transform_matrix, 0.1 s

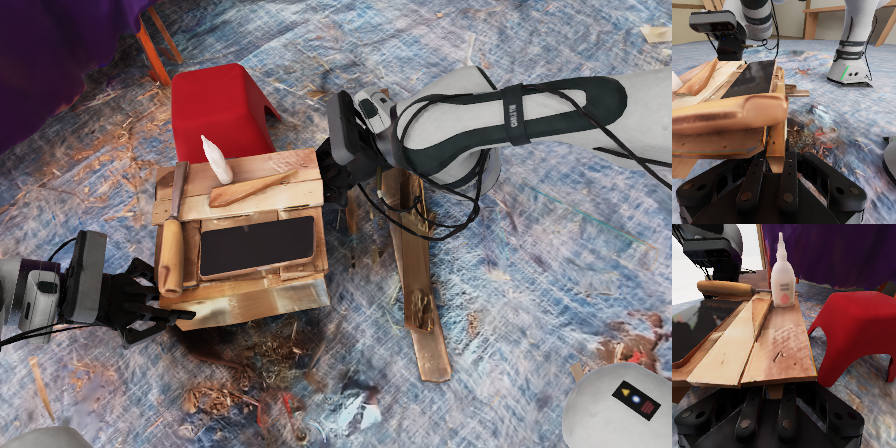R 505 81 143, -2 84 -54, 100 1 -3, 24. L 319 266 146, 3 -81 -58, -100 -3 -1, 23. Camera 13 9 856, 51 2 -86, -9 -99 -8
right matrix: 0.018 1.000 -0.022 0.505 0.545 0.009 0.839 0.081 0.838 -0.027 -0.544 0.143; gripper: 0.024
left matrix: 0.006 -1.000 0.030 0.319 -0.585 -0.028 -0.810 0.266 0.811 -0.013 -0.585 0.146; gripper: 0.023

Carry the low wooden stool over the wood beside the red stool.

right matrix: -0.017 1.000 -0.020 0.510 0.545 0.026 0.838 0.095 0.838 0.003 -0.545 0.120; gripper: 0.000
left matrix: 0.009 -1.000 0.016 0.324 -0.580 -0.018 -0.814 0.282 0.815 -0.002 -0.580 0.124; gripper: 0.000
